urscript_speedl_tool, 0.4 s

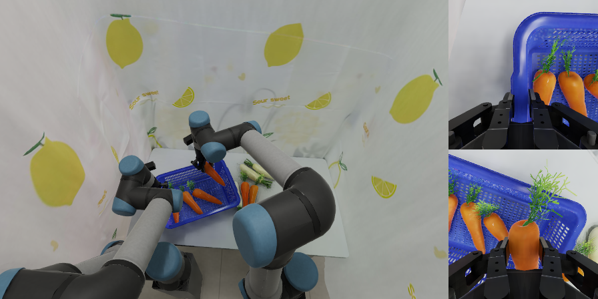R -60 919 539, 6 99 -10, 77 2 64, 35. L -271 989 429, 13 99 4, 93 -14 34, 17. Camera 1089, 2 82 57, 100 -2 0

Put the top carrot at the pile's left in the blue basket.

speedl(in_tool([-0.001, -0.001, 0.056, 0.00, 0.00, 0.00]), a=5) # right
rq_move(255) # right
speedl(in_tool([0.000, 0.000, 0.000, 0.00, 0.00, 0.00]), a=5) # left
rq_move(255) # left
